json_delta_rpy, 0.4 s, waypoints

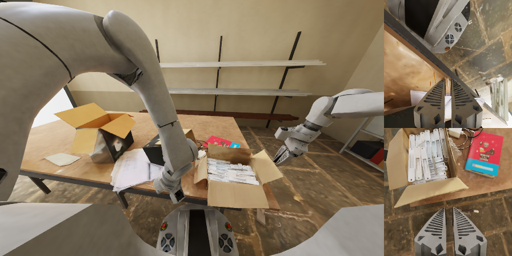R 212 -444 122, 13 18 -98, 94 -33 7, 21. L 119 190 18, 31 36 -88, -68 73 6, 16. Base. Camera -243 24 566, 89 1 -45, 1 -100 0

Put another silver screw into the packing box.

{"right": {"position": {"x": 0.1, "y": 0.0, "z": -0.1}, "rotation": {"roll": -0.1, "pitch": 0.0, "yaw": 0.0}, "grip": 0.18}, "left": {"position": {"x": 0.4, "y": 0.0, "z": -0.7}, "rotation": {"roll": -0.4, "pitch": 0.0, "yaw": -0.8}, "grip": 0.09}, "base": {"forward": -0.2, "left": 0.2, "turn_left": 0.0}}
